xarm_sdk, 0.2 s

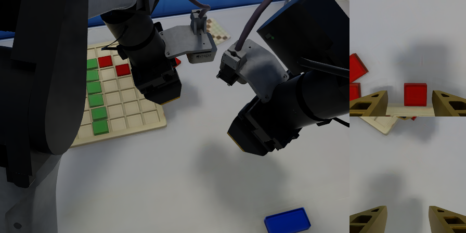R 213 -84 90, 40 29 -87, 57 -82 -1, 40. L 359 0 27, 2 -31 -95, -100 1 -2, 41. Camera -40 95 546, 53 -15 -84, -27 -96 0
right.set_servo_cartesian([213.2, -83.7, 89.7, -179.3, -29.3, 34.2])
right.set_gripper_position(364)
left.set_servo_cartesian([358.8, -0.2, 27.2, -178.7, -18.2, -91.1])
left.set_gripper_position(374)

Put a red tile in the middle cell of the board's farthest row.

right.set_servo_cartesian([213.2, -83.6, 89.9, -179.3, -29.3, 34.2])
right.set_gripper_position(367)
left.set_servo_cartesian([351.9, 3.4, 9.2, -181.4, -16.8, -90.3])
left.set_gripper_position(376)
